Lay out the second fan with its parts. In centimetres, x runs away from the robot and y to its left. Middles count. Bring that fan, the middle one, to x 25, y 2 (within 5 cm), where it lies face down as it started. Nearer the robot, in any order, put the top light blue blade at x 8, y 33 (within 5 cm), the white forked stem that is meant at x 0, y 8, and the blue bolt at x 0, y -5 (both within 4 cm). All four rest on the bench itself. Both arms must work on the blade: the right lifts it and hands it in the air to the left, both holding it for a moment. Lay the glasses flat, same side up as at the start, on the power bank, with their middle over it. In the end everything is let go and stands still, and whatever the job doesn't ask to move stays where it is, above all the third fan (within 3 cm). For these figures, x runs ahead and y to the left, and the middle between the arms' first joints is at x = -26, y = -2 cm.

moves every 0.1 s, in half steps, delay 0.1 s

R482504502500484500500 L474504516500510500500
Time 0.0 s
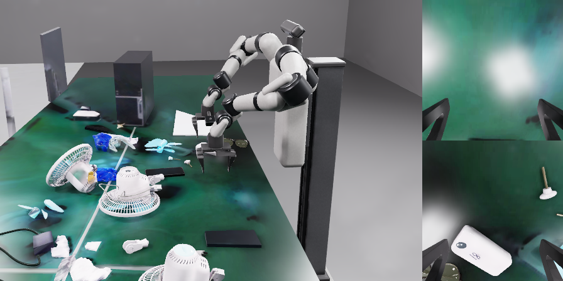C520 R495678749500600500401500489089e541590809 L503679657501600499599499512089e560590609

R464508500500468500500 L451508529500520500500
R467506507502478500500 L456504522500516502500
R468502501502478502493 L458502522498516502492
R460502496500466502493e487490489 L446506523498520500492
R466500499500474502500e487488489 L454504522498516502495e462504518
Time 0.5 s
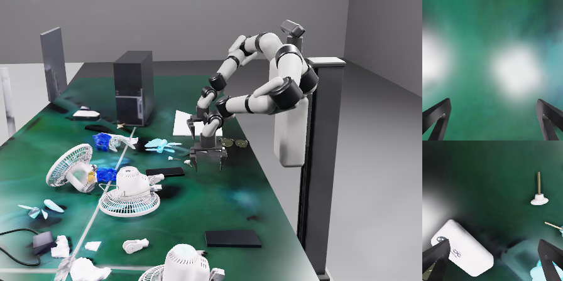C520 R489680749501600499405501468084e541589809 L494681663502600500600498498084e554594612

R465502505502476502500 L455502524500516502500e462504520
R460504498500468500500 L445502527498520500500
R470504497500476500500 L458504522500514500500
R466504503502476502492 L455502528500516502492
R466512499500466500492 L445506525498520502492
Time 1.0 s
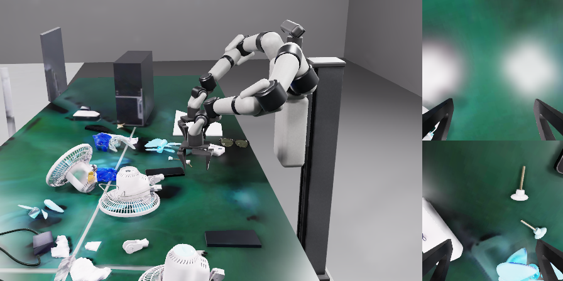C520 R480681751500600499415499448080e538589807 L484682670502600501598498482079e544597617

R470508497500476500495 L454504518498514502495
R470506501502478500500 L457502524498516502500
R464510500500468500500 L447506525498522500500
R470506495500476500500 L454502520498516502500
R472508501502476500492 L455504526500516502491
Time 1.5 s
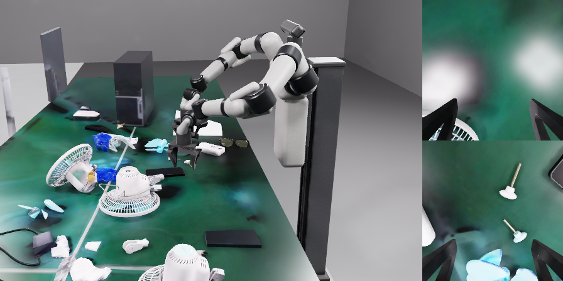C520 R472682751500600499430499429073e534592805 L472683677500600501594500466073e536601622

R464510498500466500492 L449510527498520500491
R468506495500476500495 L456506516498514500495
R470508499502478500500 L459506526498516500500
R466512499502466500500 L451512527498520500500
R470508495500476500500 L460510518498512500500
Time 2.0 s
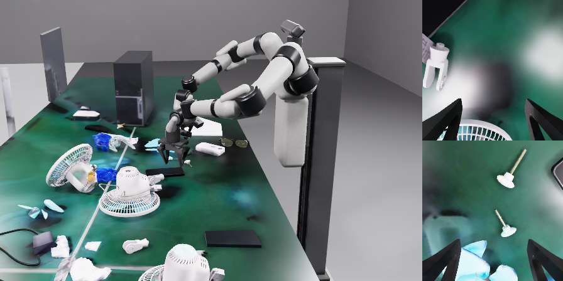C520 R464684752500600499448499414065e529596802 L461684684500600500588500452063e529604629

R470508497500476500492 L461508526498514500492
R464508494500468500492 L451512525498520500492
R469508493500476500500 L460508518498514500495
R479510492498480500500 L470508519498514500500
R481510492498478500500 L468512515498514500500
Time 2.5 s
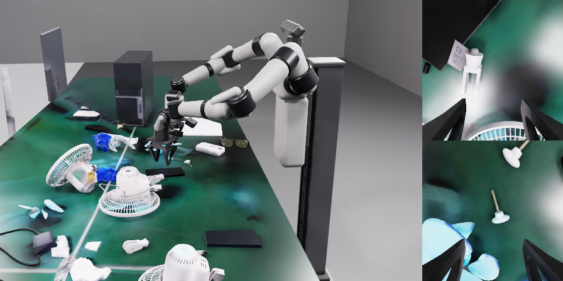C520 R457686753501600500468500405056e523601797 L450684691499600501580501440055e522608639

R478510494500480502500 L467512513498512500500
R485508492500482502500 L477510512498510498500
R491510491498482500496 L485516507498508498494
R493512493498484500500 L490520499496506498494
R493514491500488500500 L494522495496506500500
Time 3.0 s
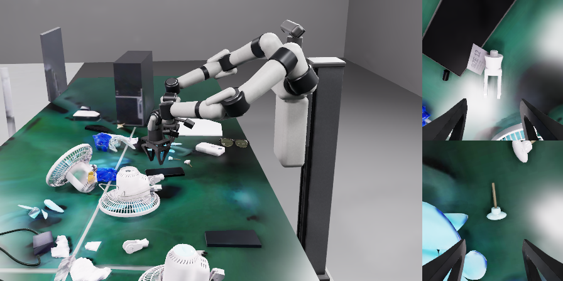C520 R453688753500600500484500401054e519604793 L444686695499600501573501432051e518610646

R495512491500490500500 L494518495
R495510489500490500500 L494516495498504500500
R495508493500490502500 L492516495
R495508493498490502500 L494516497500504500500
R497508494498492500500 L494516497
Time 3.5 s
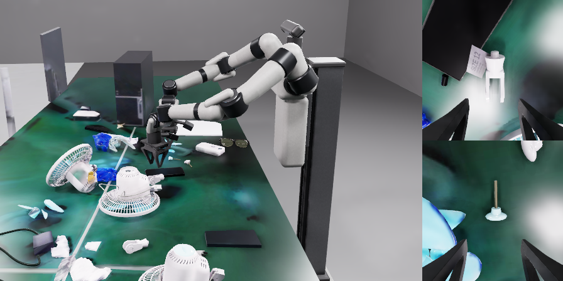C520 R452691753500600500492500400053e517607791 L443689695500600500570500428049e517612649

R497506494 L495512493e497496508
R499502492 L497508494e497494506
R499498492 L499504494
R499498494 L496498498
R498498496
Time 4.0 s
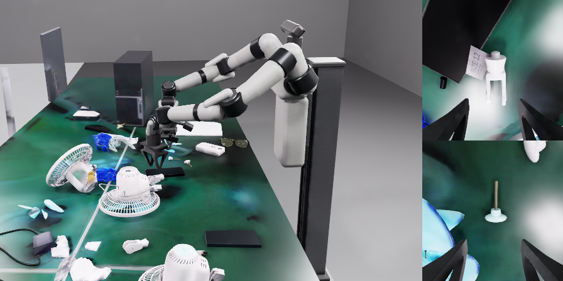C520 R452692753501600499494499400053e517608790 L442691695500600499569500428049e517612651

R498498496
R499498494
R499498494
R498498496
R498498496
R499500494
R497498494
R499498494
R499498494
R498498496
R498498496
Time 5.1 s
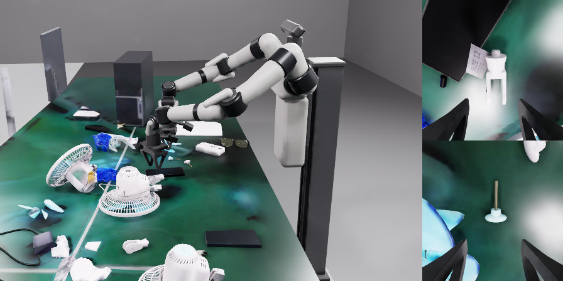C520 R452692753501600499494499400053e517609790 L442691695500600500569500428049e517612651

R499498494
R499498494
R498498496
R498500496
R498500496
R498498496
R498498496
R498498496
R498500496
R498498496
R500528496 L504530498500498500500
R504558496500502500500 L510558499500494500500
R509564495 L510564499
R508552497 L510558497
R498532496 L500542496494502503500
R494524495 L498536498496502504500
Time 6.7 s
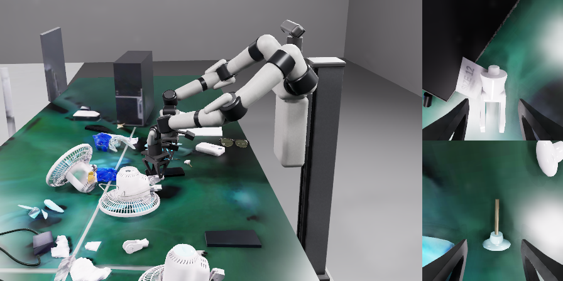C520 R454703753502600500494500400053e517614788 L444701695501600502572501431049e517616653

R496516496500502502460 L498526500496502502460
R500510498500502500460 L500514496496504502460
R498502498500500500462 L498504496496504502464
R498500498500500500473 L496504496496504504477
R498500498500500502473 L497504494496504504477
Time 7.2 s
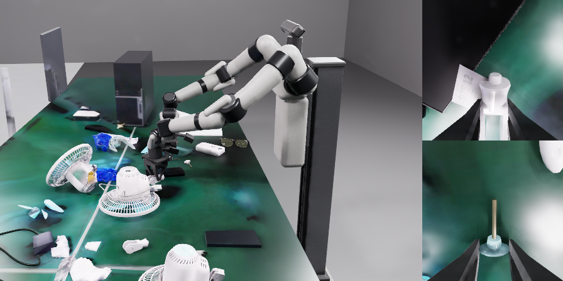C520 R453705752501600499493499400028e516616787 L444704695501600502572501431024e516617654

R498500498500500502473 L497504494494504503477
R498484500 L499486492494502501490
R498466500 L499468494494502501490
R498444502 L499446494
R491428505 L499434492
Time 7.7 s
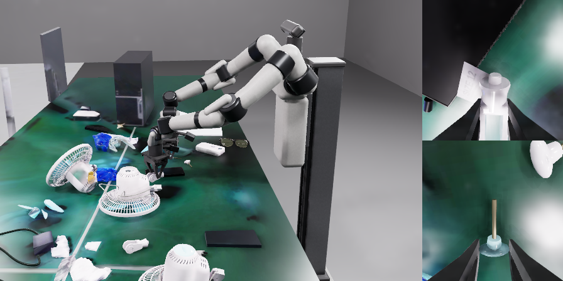C520 R454702751502600498494498400028e517614788 L443700696500600501571501430024e517616653

R491452505 L499456490
R493480505 L501486492
L507504493
L509508495
L509506495
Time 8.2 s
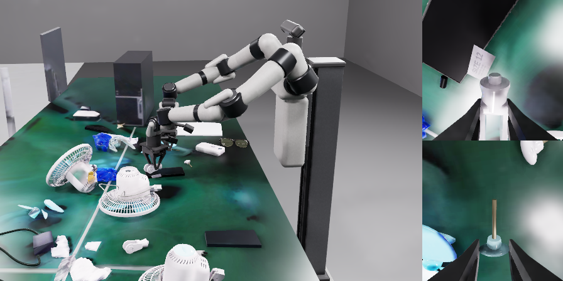C520 R452694752500600498493498400028e517609790 L442692695498600501571502430024e517612651

L508506497
L508506497
L508506497
L508506497
L506506497
L504504498
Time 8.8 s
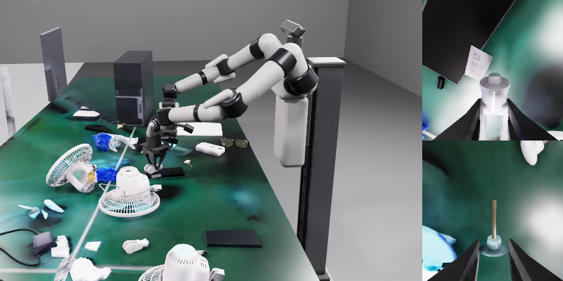C520 R452694752500600499493499400028e517609790 L443693695499600500571501430024e517612650

hold
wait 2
R524502482500510500490
R548502465500520500490
R560502460500522498490
R555500467502524500490
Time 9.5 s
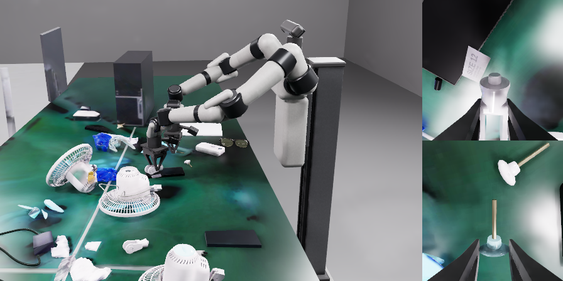C520 R459695746501600498485498401028e520608794 L443693695499600500571500430024e517612650

R555500469502524500490
R556498463500522500490
R552498463500524502490
R554500463500524500490
R556502461500522500490
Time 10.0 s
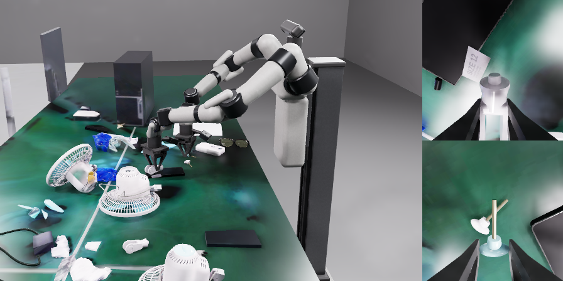C520 R473695737500600499464499407028e525605799 L443693695499600500571500430024e517612650

R554502461500524500490
R560504460500524500490
R558504460500522500490
R558502458500522500490
R554502457500524500490
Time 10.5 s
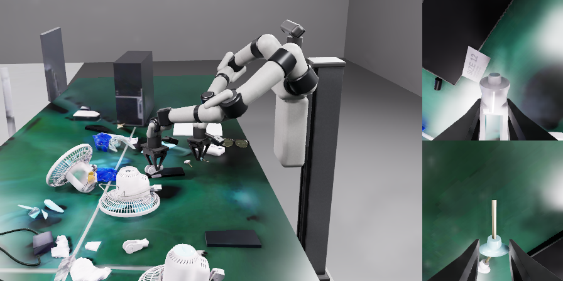C520 R488696727500600500444500417028e527607800 L443693695499600500571500430024e517612650

R557502451498520500490
R553506453498520500490
R544508460498518502490
R536508465498514502490
R520516476498506502490
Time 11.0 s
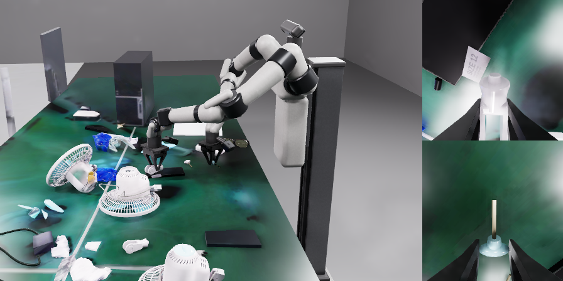C520 R500697719500600500429500430028e526612797 L443693695499600500571500430024e517612650

R508522485
R503524490
R501522494
R499518494
R497510494
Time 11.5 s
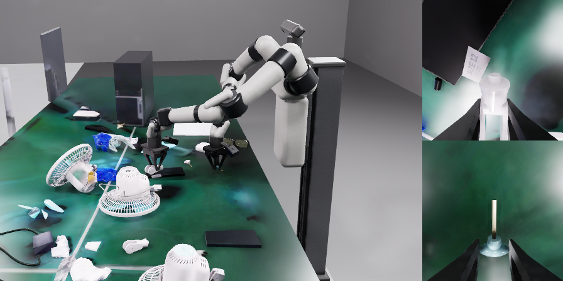C520 R504701716501600500428500431028e526616795 L443693695499600500571500430024e517612650

R494510495
R496510496
R496512496
R496512496
R494512495
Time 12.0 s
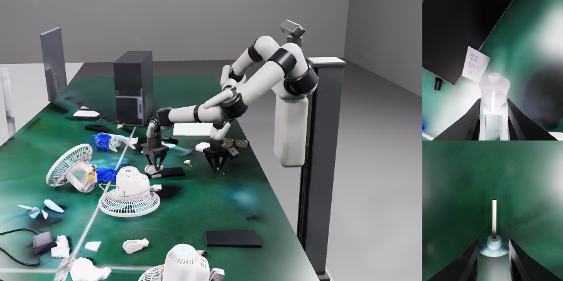C520 R504704716501600500428500431028e526618794 L443693695499600500571500430024e517612650

R496508496500500502517
R496504496500500502517
R497500494498498502515
R496502498
R494500497
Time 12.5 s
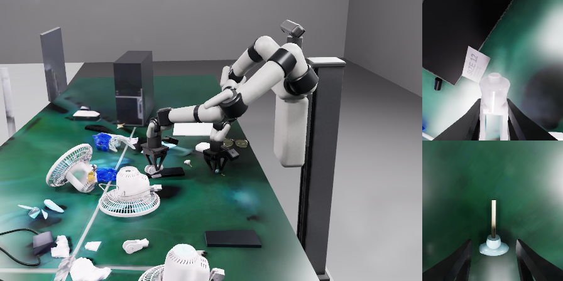C520 R504705716501600500428500431043e525618794 L443693695499600500571500430024e517612649

R494500495
R496500496
R496500496
R496502498
R496500498
R496500498
R494500495
R494500495
R496500496
R496500498
R494500497
R494500497
R496500496
R496500496
R494500495
R494500495
R496500498
R496502498
R494500497
R494500495
R496500496
R496500496
R494500497
R494500495
R494500495
R494500497
R496502498
R490480501500502502500 L520500478
R485458507500504500500 L541498456
R481446512500506500500 L546500436
R459458526502514502509 L541496430
R451476543504520498509 L544490440
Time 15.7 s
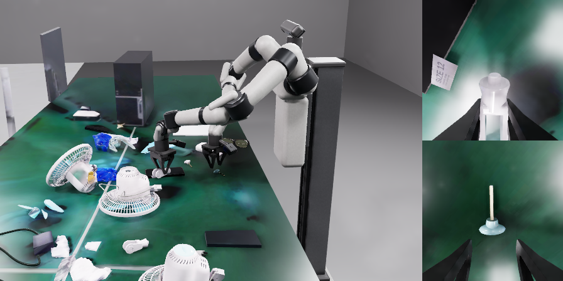C520 R502698717501600499426500433045e526615796 L452695688501600499571498429024e522611640

R447482549506522499505 L547490452
R445484553506522499507 L551494453
R447484551506522499507 L554494457
R445482551506522499500 L556494461
R449482549504522498507 L559494472
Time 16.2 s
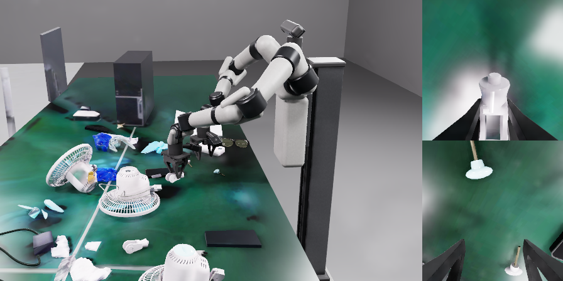C520 R491693728504600502415505448057e527610799 L466694677501600499571499429024e531605627

R445482551504522498507 L562494478
R447484551506522499500 L564496486
R447484549506522499507 L561496496
R447480547504522498507 L562496504
R445480549504522498500 L559498510
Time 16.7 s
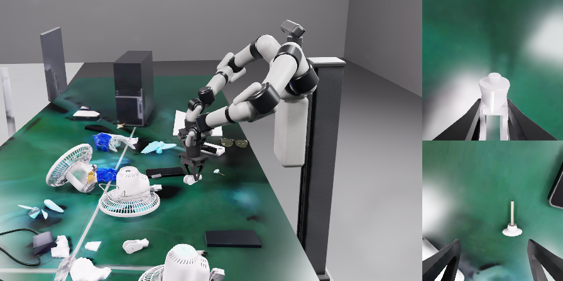C520 R479689739508600505407509465067e527607800 L484695674502600499571499430024e540599620

R447480551504522498507 L557498512
R447482549504522496506 L555498513499500506490
R449482545504522498500e487480489 L553498515499502508490
R445480547504522498507e483478486 L547502513499502508490
R442476540504522500507 L545506510499502508490
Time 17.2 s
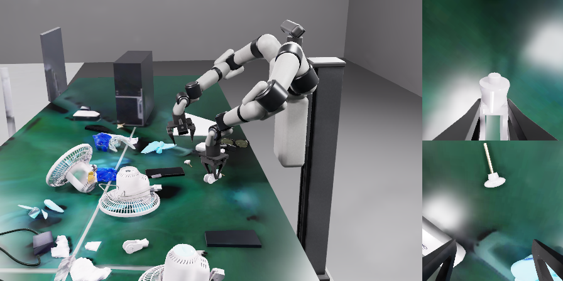C520 R467686753513599508402514485075e526604800 L503696680504600501572498431024e545597617

R444478539504520500505 L539506512499502508490
R450480537504518498507 L519516508499502508490
R454482534502518498507 L496522502499502508490
R457482530502516500500e482482478 L492526499499502506490
R466486523502512500500e482478478 L494522501499504506490
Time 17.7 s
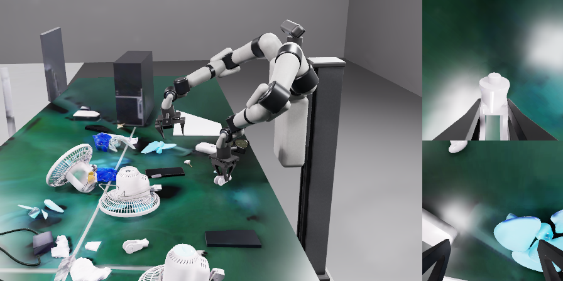C520 R456682764517598508402517504086e522603797 L511699681502600500573499431024e547598616

R473488509 L492514501499504506490
R478496504502506502500 L488510499499502506490
R481506504500508500500 L484508500501502508490
R481508508500508500500 L486508501501502508490
R483506508502508500500e488492481 L486508501499504506490
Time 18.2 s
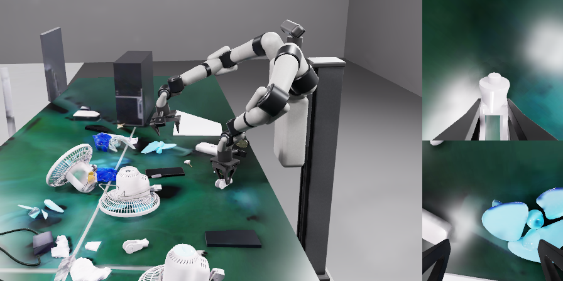C520 R451681767518598508402517511086e520600793 L512703682503600501572499431024e546600617

R489508505502506498500e488490481 L486506499499504506490
R486502501500504500500 L488506501499504506490
R482496500500504502500 L488504499499502506490
R486500503 L488504499499502506490
R488504503500504502500 L486504499499502506490
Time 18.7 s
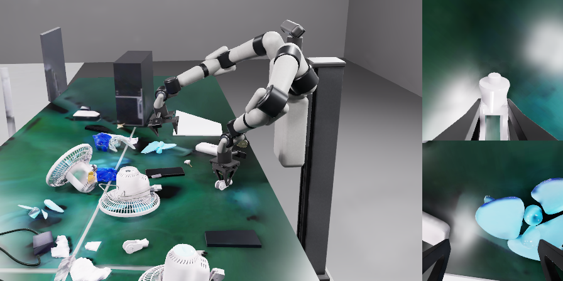C520 R449683769521597508403519518086e518600790 L512704682503600501572498431024e546601617

R490500501e493492487 L486504499499504506523
R492500499e495490489 L488502501499504506523
R492498499 L486500501499504508520
R488494495 L486500501501502506500
R490496495 L488500501501502506500
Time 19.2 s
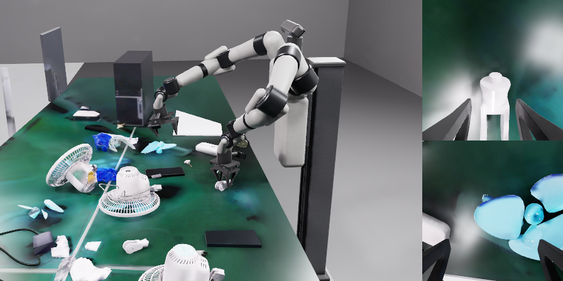C520 R449684770522597508404520520086e517599789 L512704682502600500572498431045e546602617

R492496497 L490500499499502506500
R492496497 L490500499499502506500
R492496497 L488500499499502506500
R492496499 L488500499499504506500
R492496499 L488500499499504506500
R494496497 L488500501499502506500
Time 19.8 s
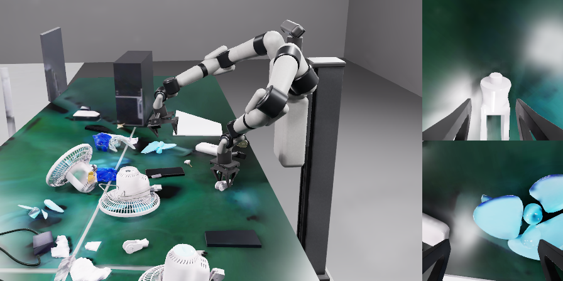C520 R449683770521597508404519520086e517599789 L512704682502600500572499431045e546602617

R496498498 L488500499499502506500
L488500501501504506500
L490500501501504506500
L488500499499504506500
L488500499
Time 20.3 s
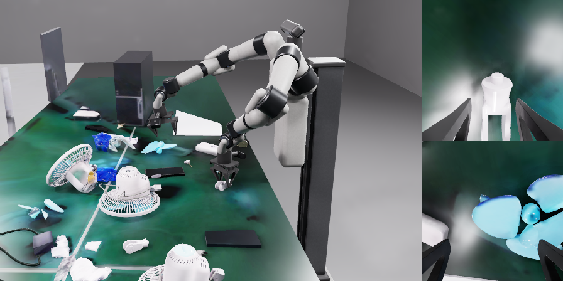C520 R448683770521598508404519519086e517599789 L511704682502600501572499431045e546602617

L490500499
L488500497
L490500499
L488500499
L488498499
L488498499
L488500499
L488500499
L488498499
L488498499
L488500499
L488500499
L488498499
L488500499
L488500499
L488498499
R501514494502496500500 L488500499
R503526490502492500500 L488498499
R505530488502490500500 L488498499
R509524495500494498500 L488500499
R506518497500496498496 L488500499
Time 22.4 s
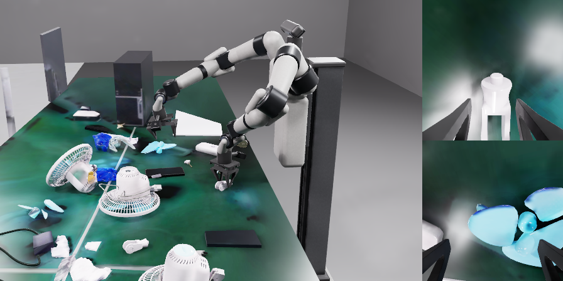C520 R448686768519598509403518515086e516601788 L511705682502600501572499431045e546602617

R504516496502496500500 L488498499
R504518496 L488500499
R507518495502496498500e495498489 L488500499
R507516495500494498500e495496489 L488500499
R505512494 L488498499
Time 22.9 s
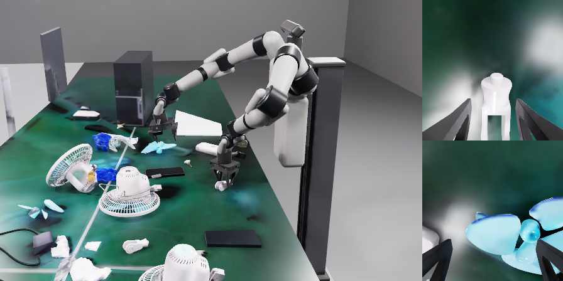C520 R449690767519598510402518512082e516602787 L511705682502600501572499431045e546602617

R498504496500496502500 L488498499
R500506498 L492500499
R502504498 L492500499
R502504498 L492500499
R502504498 L492500499
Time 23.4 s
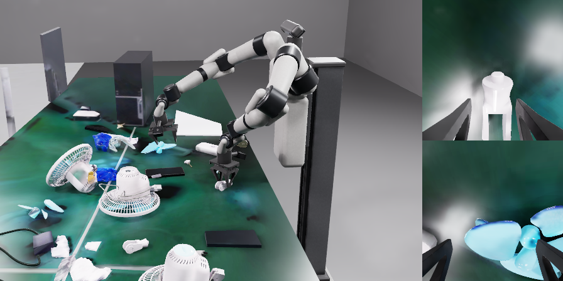C520 R449691766518598510402517510082e515602786 L511704682501600500572499431045e546602617

R502502500 L492500499
L494500499
R504502502 L496500502
R504502502
R504502502
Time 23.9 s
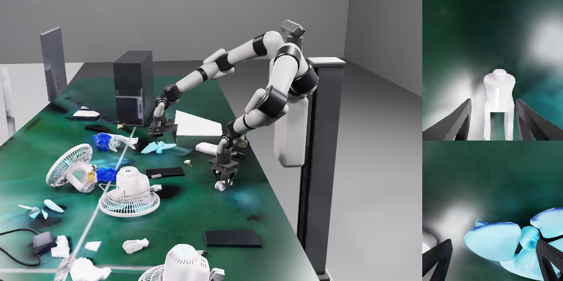C520 R449691766518598510402517510082e515602786 L510705682500600500572500430045e545602617

R502502502
R502502502
R509512507505500494500
R515520512507498489500
R515528508505498490500
R514530501
R512532503
R511532507
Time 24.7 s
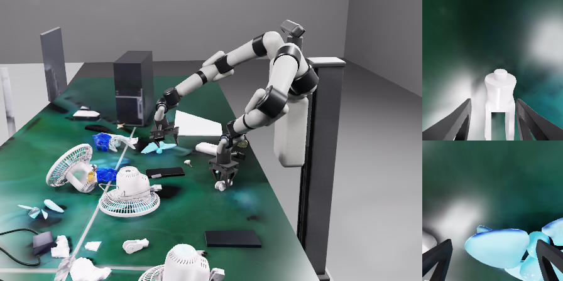C520 R451696767522597513403521510082e514604785 L510705682499600500571500430045e545602617

R508520505500500500495
R504510500500500500495
R502502500500500500492
R502502500500500500492
R502502500500500500492
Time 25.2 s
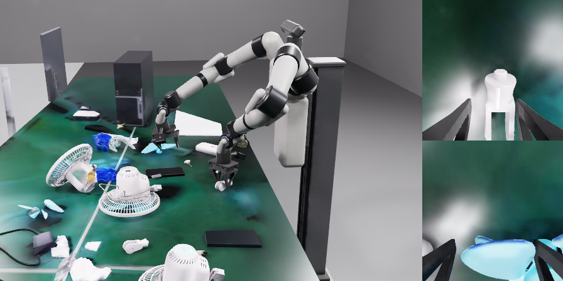C520 R451699768522597513403521510073e515606785 L510705682499600500571500430045e545602617

R502502500500500498492
R502502500500500498492
R502502500500500500492
R502502500500500500492
R504502500500500498495
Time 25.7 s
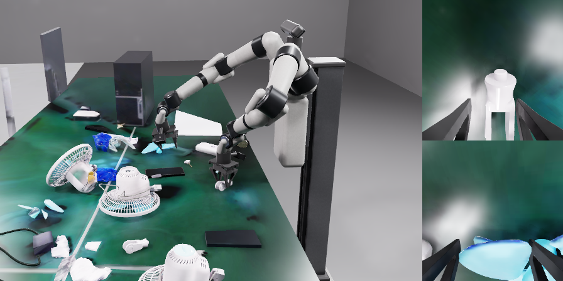C520 R451699768522597513403521510066e515606785 L510705682499600500571500430045e545602617

R504502500500500498495
R504490500500500498506
R502480500
R502464502
R500450500
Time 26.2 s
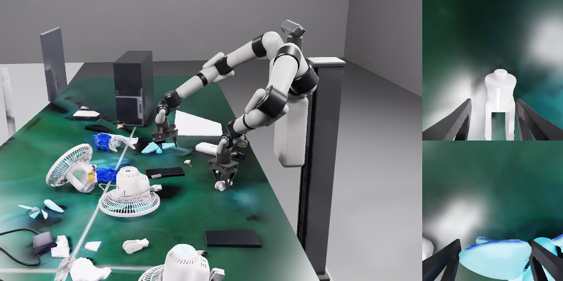C520 R451697768523596513403522509065e515605785 L510705682499600500571501430045e545602617

R500440502
R502436504
R501458506
R501482506e502480500
R506498505e500488496
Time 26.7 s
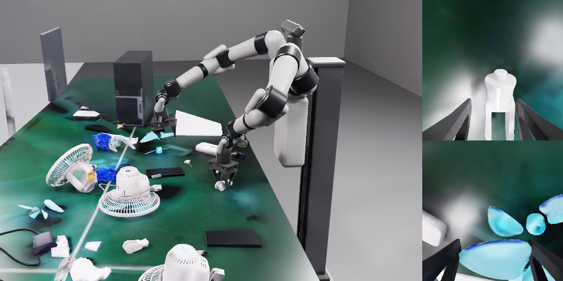C520 R451685767522597513403521509065e516598787 L510705682499600500571501430045e545602617

R504502502
R498496500
R498496498
hold
hold
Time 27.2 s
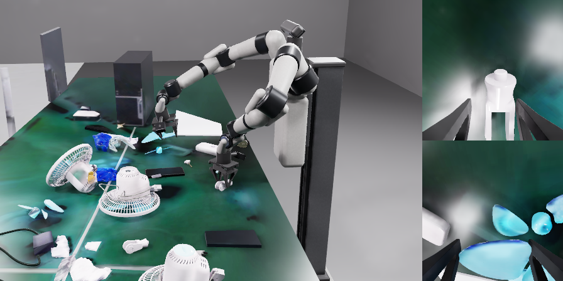C520 R452686768523596513403522510065e516597787 L510705682499600500571501430045e546601617

hold
R510494485500484502500 L500468498
R521490472500468504500 L500438500
R516492476500474502500 L500448498
R514490483502476504500 L499460490500500498500
R518488484502470504500 L503458490504504496500
R527486471500462504500 L503456492508512499500
